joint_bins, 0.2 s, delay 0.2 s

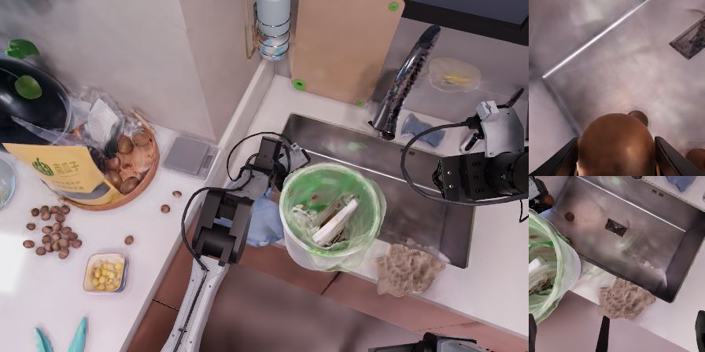R joints -12 78 98 -83 -5 -12, 283 -295 315, 45 -1 -89, 2 -100 2, 98. L joints -24 170 125 -8 20 35, 554 -62 -141, 37 -55 -75, -89 -44 -11, 45. Camera 54 56 842, 45 -3 -89, -10 -99 -2

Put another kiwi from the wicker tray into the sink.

128 128 128 128 128 128 255 128 134 135 127 129 129 111
